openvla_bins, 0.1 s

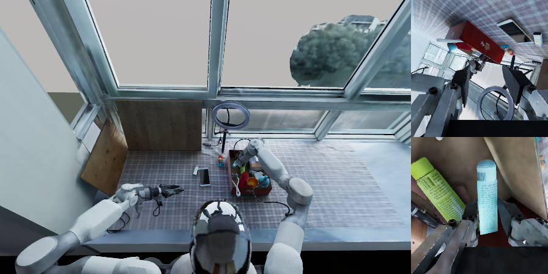R 228 177 1367, -23 40 89, -77 -64 9, 25. L -144 294 1079, 80 2 60, -57 -30 77, 42. Camera 1199, 3 -66 -75

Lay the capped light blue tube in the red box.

127 129 133 129 128 128 0 128 128 128 128 128 128 116
